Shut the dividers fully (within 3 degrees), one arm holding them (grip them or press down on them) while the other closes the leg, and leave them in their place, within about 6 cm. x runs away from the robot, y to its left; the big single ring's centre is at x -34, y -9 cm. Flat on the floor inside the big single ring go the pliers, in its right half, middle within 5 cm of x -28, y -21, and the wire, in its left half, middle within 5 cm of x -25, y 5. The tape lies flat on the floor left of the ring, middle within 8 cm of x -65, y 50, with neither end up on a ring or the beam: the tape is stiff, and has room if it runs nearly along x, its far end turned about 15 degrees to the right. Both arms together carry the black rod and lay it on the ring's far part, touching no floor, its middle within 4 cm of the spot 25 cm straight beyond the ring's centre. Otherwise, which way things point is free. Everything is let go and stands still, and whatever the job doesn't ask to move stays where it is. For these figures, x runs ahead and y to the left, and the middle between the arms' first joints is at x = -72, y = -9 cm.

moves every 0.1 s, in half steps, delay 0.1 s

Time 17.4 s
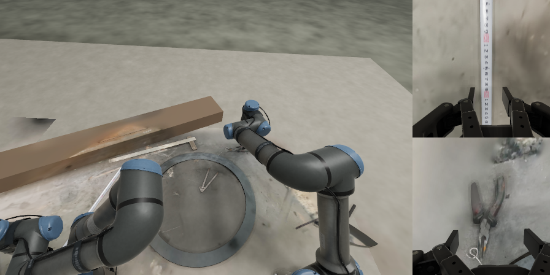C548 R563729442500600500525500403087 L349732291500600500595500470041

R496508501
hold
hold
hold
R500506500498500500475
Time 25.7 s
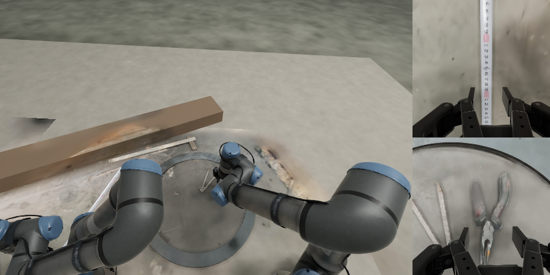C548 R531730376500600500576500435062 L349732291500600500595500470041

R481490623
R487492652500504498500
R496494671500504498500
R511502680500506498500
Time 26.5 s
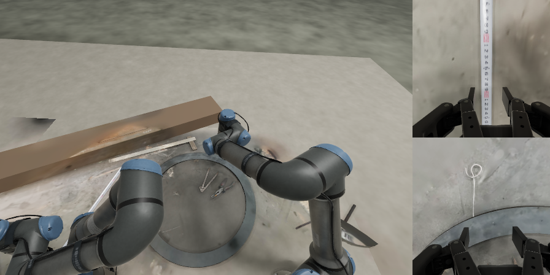C548 R534730430500600500573500432062 L349732291500600500595500470041

R525512564
R514508526
R503504507
hold
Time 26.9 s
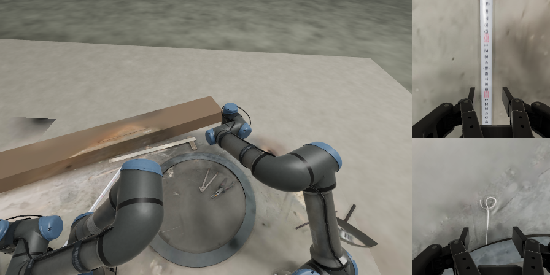C548 R537731438500600500573500432062 L349732291500600500595500470041

hold
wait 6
R500508500500504500463
R500514500500508500463
R500518502500510500465
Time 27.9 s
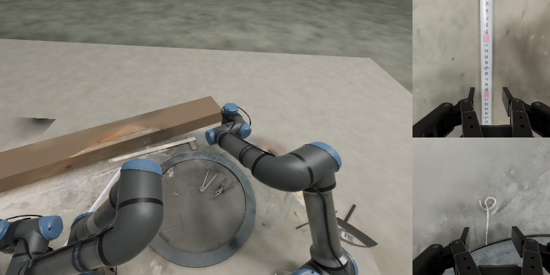C548 R537732438500600500571500430045 L349732291500600500595500470041

R500518502500510500480
R500518502500506500495
R500516500
R500516498
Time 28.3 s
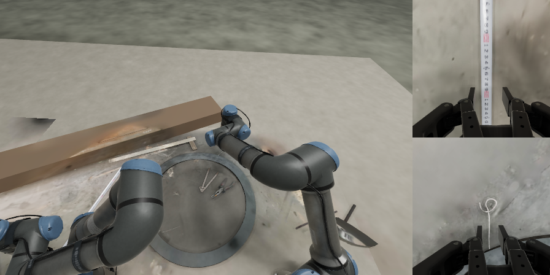C548 R537735439500600500568500427025 L349732291500600500595500470041

R500514498
R500512500
R500512500
R500512500
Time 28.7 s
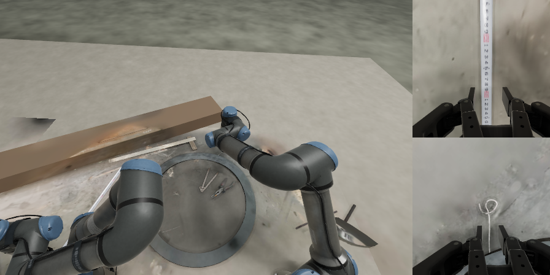C548 R537737439500600500568500427025 L349732291500600500595500470041

R502510498
R502510498
R500508498
R500508500
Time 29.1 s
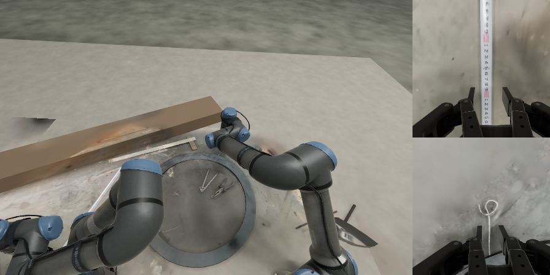C548 R537739439500600500568500427025 L349732291500600500595500470041

R500506500
R500508500
R500506500
R500506500
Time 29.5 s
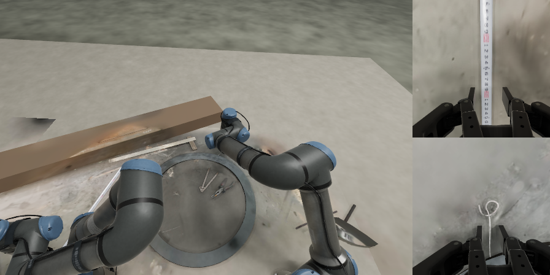C548 R537740439500600500568500427025 L349732291500600500595500470041

R502506498
R502506498
R502506498
R500506500
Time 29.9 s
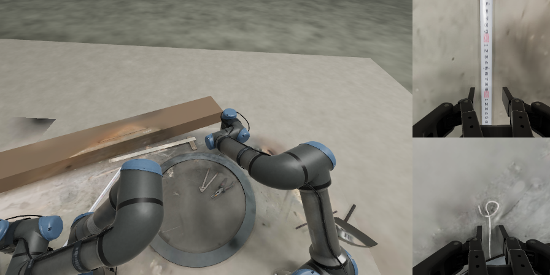C548 R537740439500600500568500427025 L349732291500600500595500470041

R500508500
R500508500
R500504500
hold
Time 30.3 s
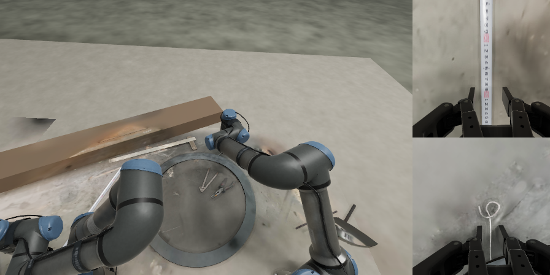C548 R537741439500600500568500427025 L349732291500600500595500470041

hold
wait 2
R500500500500500500475
R500500500500500500475
R500500500500500500476
